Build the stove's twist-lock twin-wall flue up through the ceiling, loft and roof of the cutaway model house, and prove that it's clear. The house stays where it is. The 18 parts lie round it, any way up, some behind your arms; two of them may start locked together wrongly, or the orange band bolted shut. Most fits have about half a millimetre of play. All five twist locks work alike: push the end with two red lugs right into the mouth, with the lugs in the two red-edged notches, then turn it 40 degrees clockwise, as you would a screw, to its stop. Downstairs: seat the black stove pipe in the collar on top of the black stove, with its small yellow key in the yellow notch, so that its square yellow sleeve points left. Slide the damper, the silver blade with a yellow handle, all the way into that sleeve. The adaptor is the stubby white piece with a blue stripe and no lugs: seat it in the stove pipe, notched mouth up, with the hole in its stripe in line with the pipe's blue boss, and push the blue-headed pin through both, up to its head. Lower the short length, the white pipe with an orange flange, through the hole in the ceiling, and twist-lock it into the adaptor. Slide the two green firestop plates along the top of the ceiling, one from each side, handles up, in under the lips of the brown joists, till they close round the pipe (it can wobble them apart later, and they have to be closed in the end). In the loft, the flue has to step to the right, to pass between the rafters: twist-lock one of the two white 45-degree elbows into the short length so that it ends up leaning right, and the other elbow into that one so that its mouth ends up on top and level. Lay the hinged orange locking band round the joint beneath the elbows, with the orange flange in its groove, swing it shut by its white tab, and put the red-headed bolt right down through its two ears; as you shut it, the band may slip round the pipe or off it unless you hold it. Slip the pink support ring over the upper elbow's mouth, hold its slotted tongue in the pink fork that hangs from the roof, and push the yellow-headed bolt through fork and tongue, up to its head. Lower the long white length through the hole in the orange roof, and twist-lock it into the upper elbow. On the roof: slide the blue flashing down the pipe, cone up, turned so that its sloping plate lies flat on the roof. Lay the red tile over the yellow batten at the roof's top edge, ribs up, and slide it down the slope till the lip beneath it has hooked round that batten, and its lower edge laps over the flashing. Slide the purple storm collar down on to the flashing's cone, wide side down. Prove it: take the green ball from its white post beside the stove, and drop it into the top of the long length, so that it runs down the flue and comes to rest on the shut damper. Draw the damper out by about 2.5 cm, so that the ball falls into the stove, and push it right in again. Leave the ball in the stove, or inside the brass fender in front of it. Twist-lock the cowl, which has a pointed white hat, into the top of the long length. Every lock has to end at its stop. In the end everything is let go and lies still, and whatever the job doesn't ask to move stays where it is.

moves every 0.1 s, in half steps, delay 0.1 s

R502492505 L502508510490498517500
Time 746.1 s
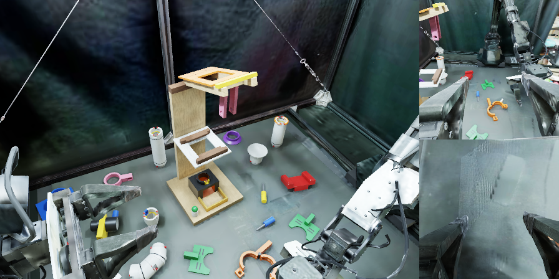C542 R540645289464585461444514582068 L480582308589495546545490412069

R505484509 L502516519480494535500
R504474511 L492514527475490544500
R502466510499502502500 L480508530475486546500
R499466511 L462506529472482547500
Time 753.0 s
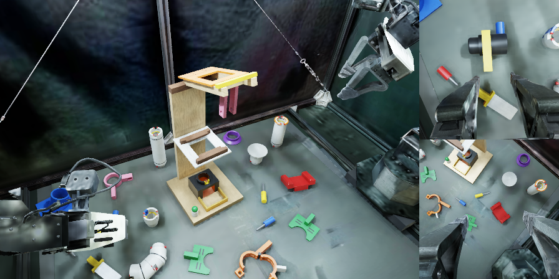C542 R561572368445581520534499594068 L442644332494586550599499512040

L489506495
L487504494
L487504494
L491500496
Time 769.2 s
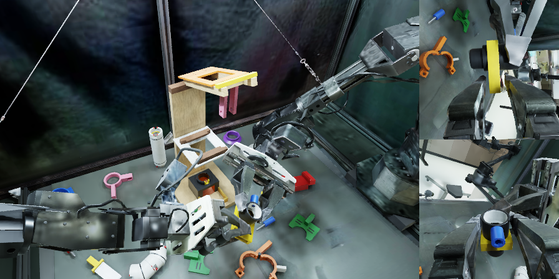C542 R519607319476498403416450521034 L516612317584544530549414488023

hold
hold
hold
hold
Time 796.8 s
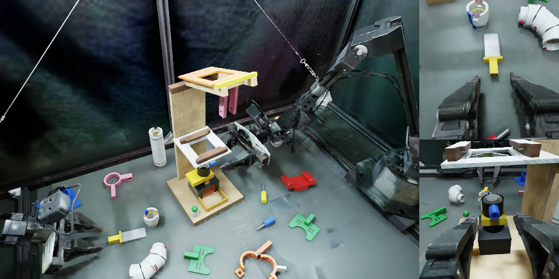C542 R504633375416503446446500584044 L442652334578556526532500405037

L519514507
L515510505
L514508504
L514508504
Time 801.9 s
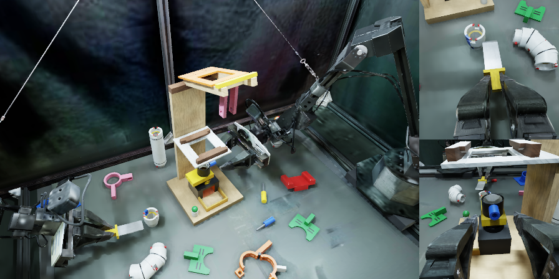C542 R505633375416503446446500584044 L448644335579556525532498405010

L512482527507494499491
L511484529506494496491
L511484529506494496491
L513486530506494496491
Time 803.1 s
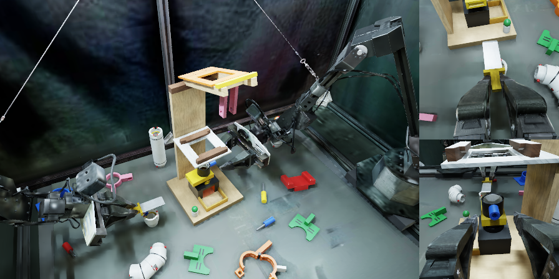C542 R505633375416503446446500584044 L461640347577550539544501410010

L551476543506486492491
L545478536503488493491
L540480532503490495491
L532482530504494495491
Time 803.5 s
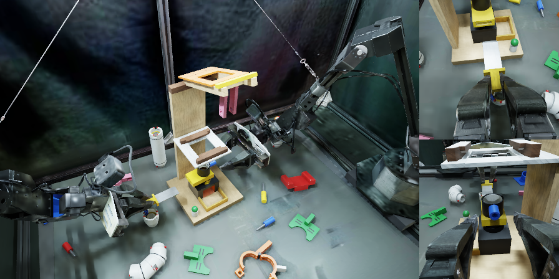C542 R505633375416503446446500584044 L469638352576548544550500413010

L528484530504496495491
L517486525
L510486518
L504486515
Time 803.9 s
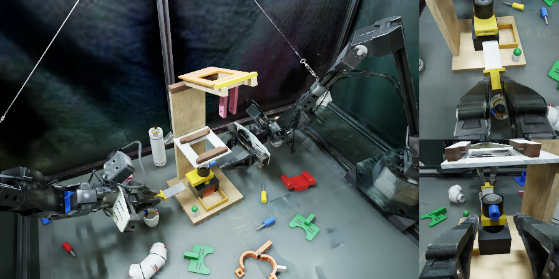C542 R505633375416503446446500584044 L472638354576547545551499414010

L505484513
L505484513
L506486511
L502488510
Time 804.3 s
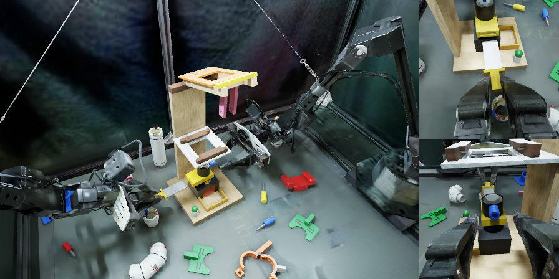C542 R504633375416503446446500584044 L472637355576547545551500414010

L502490505
L501494503
L502494501
L502494501
L502494501
hold
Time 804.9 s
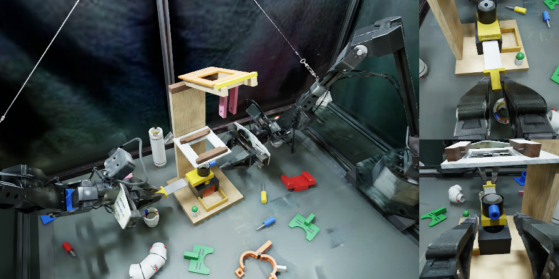C542 R504633375416503446446500584044 L472637355576546546551501414010

hold
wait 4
L502502501498502504491
L504502502
L505502504
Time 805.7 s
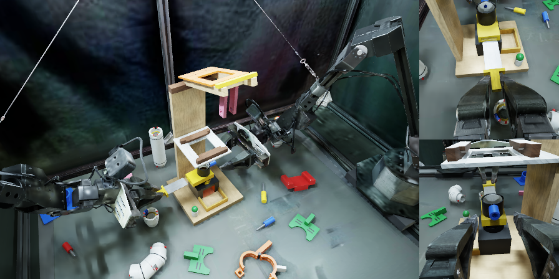C542 R504633375416503446446500584044 L473636356576547545551501414010

L505502504
L505502504
L503506503
L501506503
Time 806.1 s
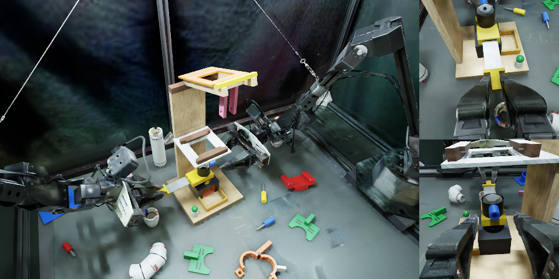C542 R504633375416503446446500584044 L474636356576546545550502413010

L499506502
L500506500
L497508501
L500508500
L500508500
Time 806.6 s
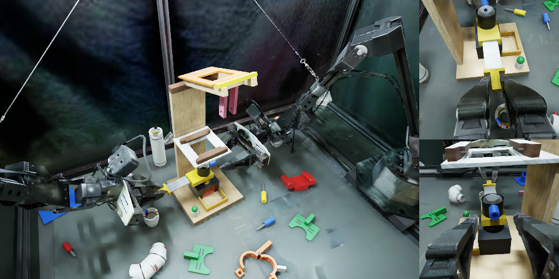C542 R504633375416503446446500584044 L474636356576547545550502414010

L501506498
hold
hold
hold
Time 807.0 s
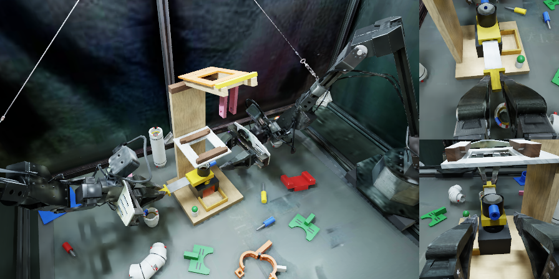C542 R504633375416503446446500584044 L474636356576547545551501414010

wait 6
L496500498499500502491
L494502499
L496500500
L499500502
L501498503
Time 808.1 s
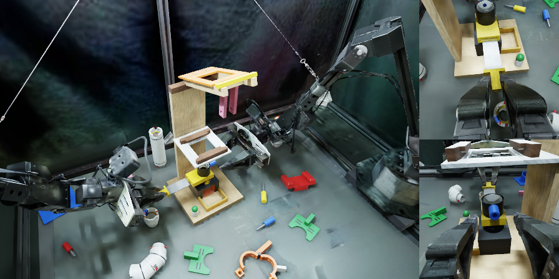C542 R504633375416503446446500584044 L474637356575548545550501414010

L504498502
L504498502
hold
hold
hold
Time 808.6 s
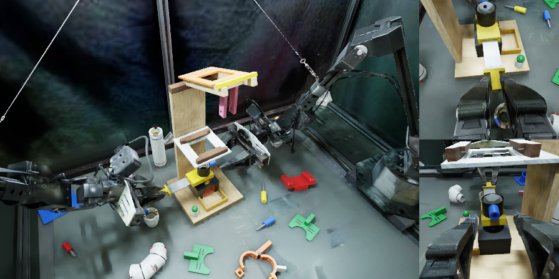C542 R504633375416503446446500584044 L474637356575548545551501414010

hold
L496500498
L491500496499498502491
L495500497
L497500497
L502498496
L503498499
hold
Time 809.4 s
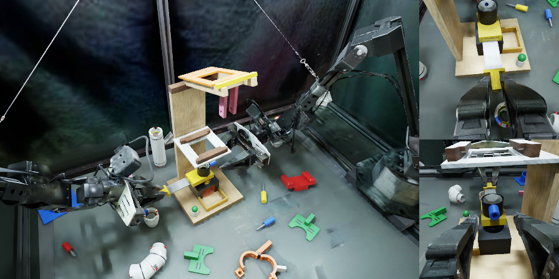C542 R504633375416503446446500584044 L474637357575549545551501414010

hold
hold
hold
hold
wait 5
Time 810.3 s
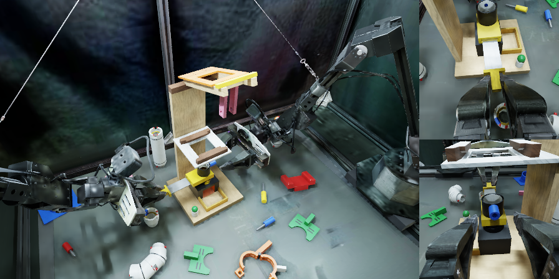C542 R505633375416503446446500584044 L474637357575549545551501414010

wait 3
L502500501
L504500502500502500491
L504500502
L505502503
L507500508
L509502509
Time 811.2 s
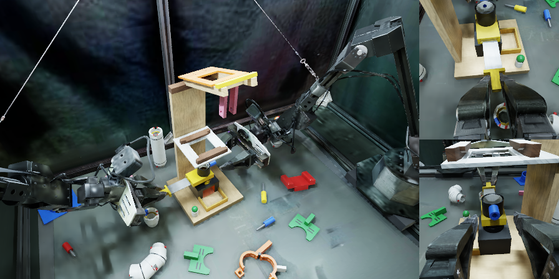C542 R505633375416503446446500584044 L475637356575549545551502414010

L507502508
L504506506
L505504504
L502504505
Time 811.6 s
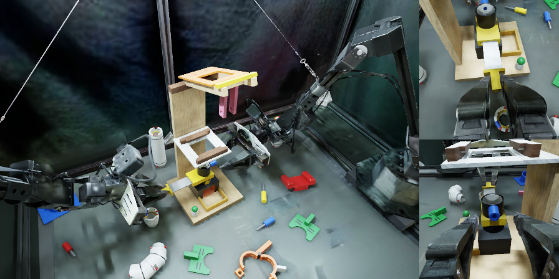C542 R505633375416503446446500584044 L475636357575548545551502414010

L503504503
L503502503
hold
hold
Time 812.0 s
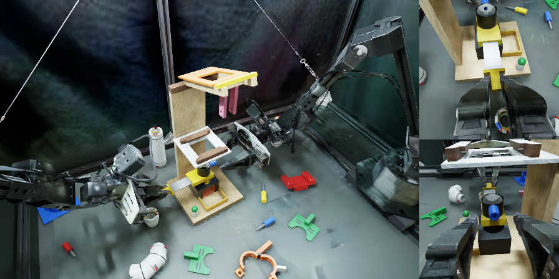C542 R505633375416503446446500584044 L476637357575549545550502414010

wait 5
L505500504
L510502507
L507502503
L508500506
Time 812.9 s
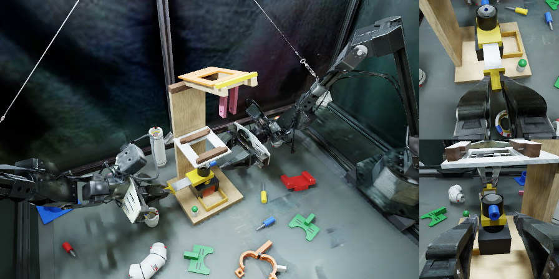C542 R505633375416503446446500584044 L477637358575549545550501414010

L511500509
L513500510
L510500507
L505500503
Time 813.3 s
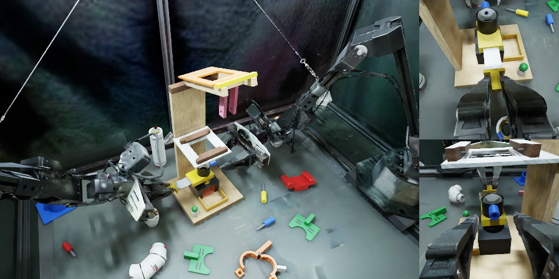C542 R505633375416503446446500584044 L479637359575549545550501414010

hold
hold
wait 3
L510500507
L520498514
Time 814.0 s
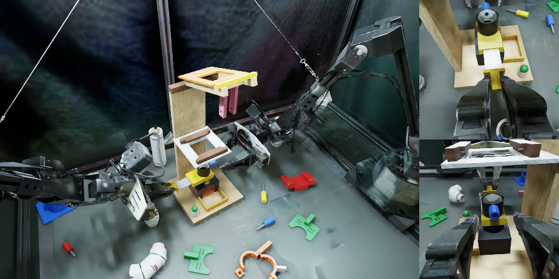C542 R505633375416503446446500584044 L479637360575549545551501414010

L517498512
L517498512
L517500512498500499491
L518498513
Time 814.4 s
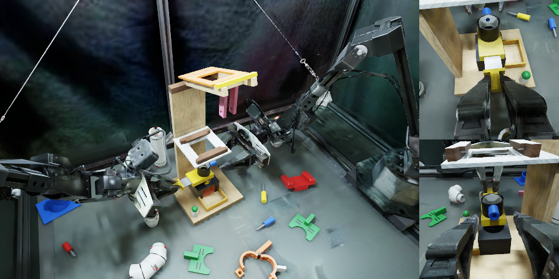C542 R505633375416503446446500584044 L483637362575549544550501414010

L512498508
L510498507
L512498508
L515498511
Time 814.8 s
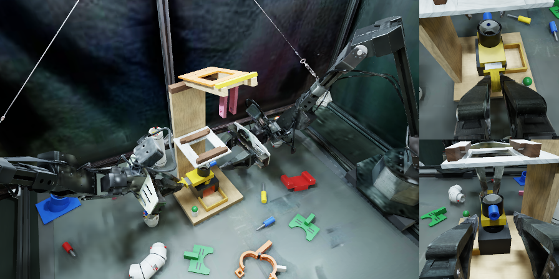C542 R505633375416503446446500584044 L485637363575549544550501414010

L513498510501498498491
L510498507
L505498504
L501498503
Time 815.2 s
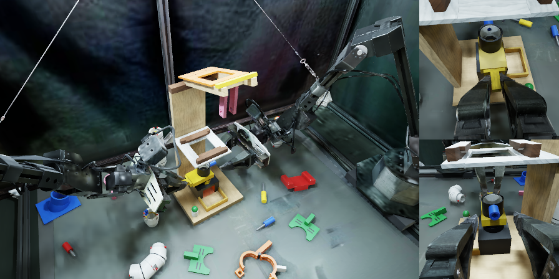C542 R505633375416503446446500584044 L486637364575549545551500414010

hold
hold
hold
L501498503500500500514
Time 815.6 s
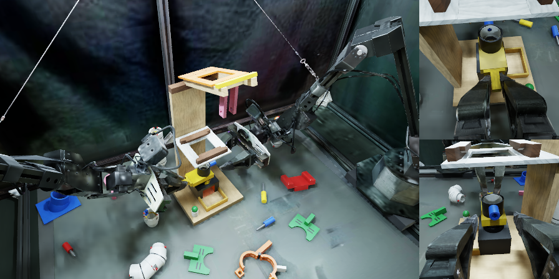C542 R505633375416503446446500584044 L486637364575549545551500414010

L501496503500500500512
L500498500500500500509
hold
hold
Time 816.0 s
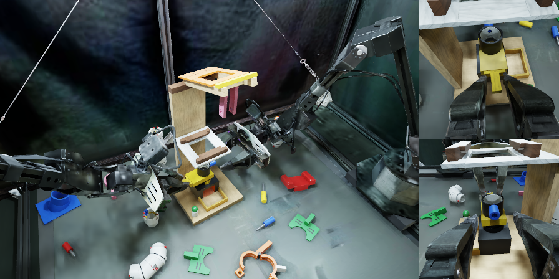C542 R505633375416503446446500584044 L486637365575548545551500414020

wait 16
L493496497500500500540
L486492492500500500540
L478484490500498500528
L471482491500498500509
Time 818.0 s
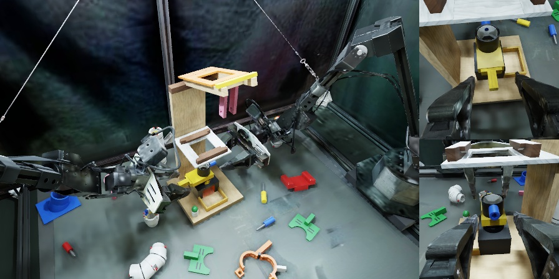C542 R504633375416503446446500584044 L485636363575549544550500414059

L464478488
L458476485
L460480495498492499500
L464486507496486500500
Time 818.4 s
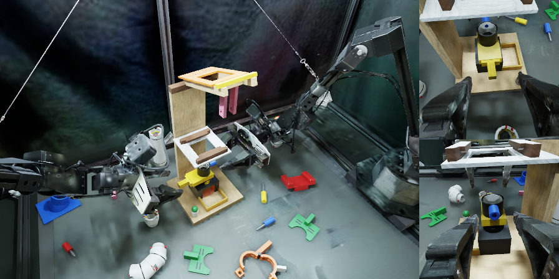C542 R504633375416503446446500584044 L480632360575549545552499414061

L467498524491476500500
L469504534488468501500
L467508544484460501500
L468506551482454501500
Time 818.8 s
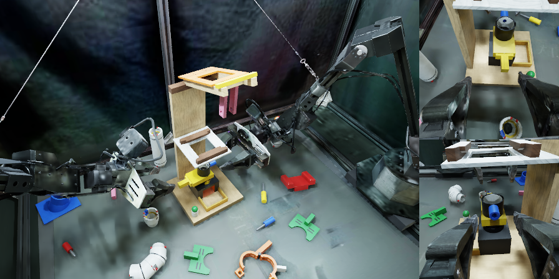C542 R504633375416503446446500584044 L474633364566554553566494425061

L466502550479448497500
L465504548478444496500
L463504542476444495500
L464504536476444495500
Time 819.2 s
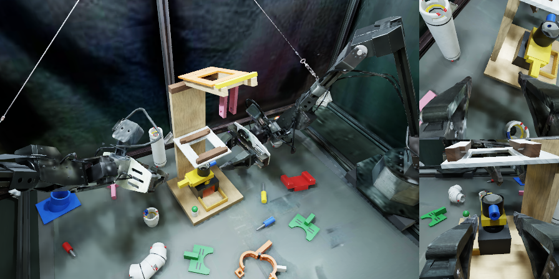C542 R504633375416503446446500584044 L467635372547562563586483452061

L464508525474444495500
L467508520472446494500
L470512508470446493500
L473514501468446492500
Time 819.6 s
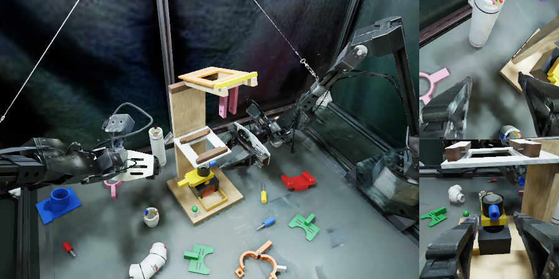C542 R504633375416503446446500584044 L461636374527571565596474488061

L481516493468448492500
L485518484468448494500
L491518476466450493500
L495516472466450493500
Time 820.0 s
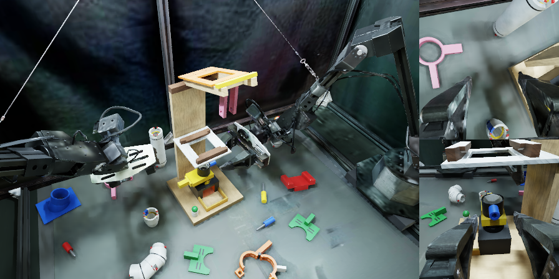C542 R504633375416503446446500584044 L457639371512582555592470525061

L502514466464452492500
L508512459461452493500
L515510452459454494500
L522508446459454494500
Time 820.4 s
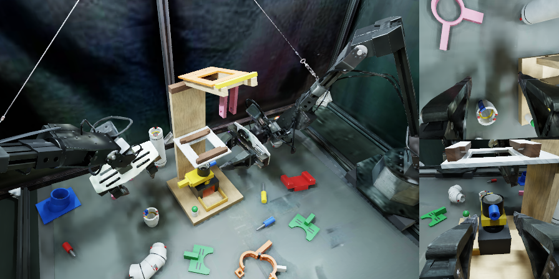C542 R504633375416503446446500584044 L458641363502593537577475558061

L531502442457456493500
L536500435456458495500
L537494442460464497500
L535492448463470499500
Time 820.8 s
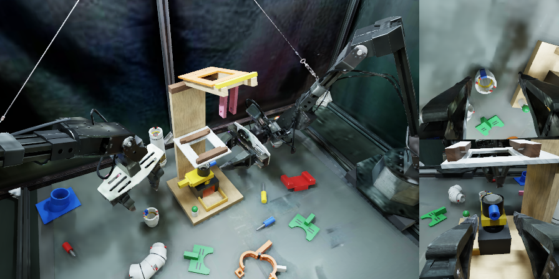C542 R504633375416503446446500584044 L463640352500599512558491581061

L522494471478484501500
L511498490488494501500
L505502503
L500504504
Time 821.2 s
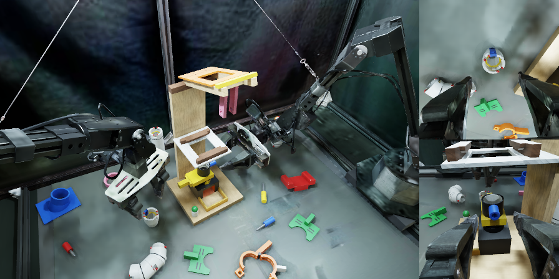C542 R504633375416503446446500584044 L466639347500600502552499586061

L502502505
L499504506
L500502504
hold
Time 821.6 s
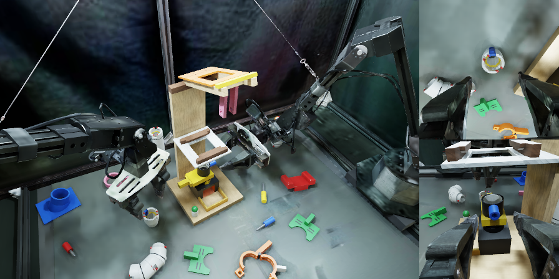C542 R504633375416503446446500584044 L466640348500600501552499586061

hold
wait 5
L497518501
L495534502498498499500
L494538499
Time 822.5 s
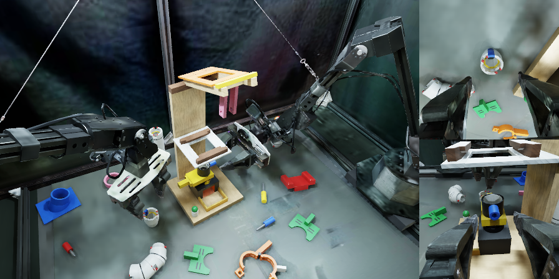C542 R504633375416503446446500584044 L467642348500600502552499585061

L491538496
L492534494
L491530496
L492524494497498501500
